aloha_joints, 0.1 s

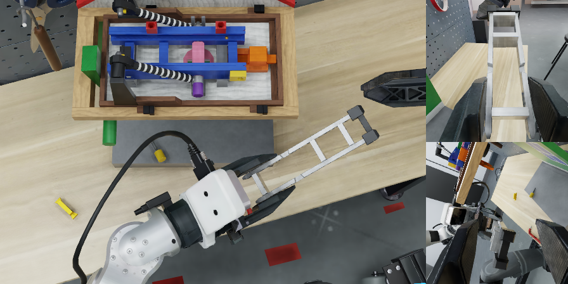R joints -49 -65 34 34 76 49 75, 281 -158 217, 22 95 -22, 39 -29 -87, 52. L joints -24 32 -34 -5 -19 -4 -36, 228 -41 167, 26 -95 -16, -97 -25 -6, 35. Camera 116 59 791, 26 -6 -96, -24 -97 0
[-0.422, 0.551, -0.588, -0.083, -0.326, -0.063, -0.623, 0.43, -0.850, -1.141, 0.594, 0.589, 1.325, 0.848, 1.309, 0.64]

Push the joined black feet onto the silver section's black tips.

[-0.438, 0.558, -0.592, -0.085, -0.279, -0.083, -0.613, 0.00, -0.867, -1.173, 0.603, 0.502, 1.235, 0.732, 1.309, 0.65]
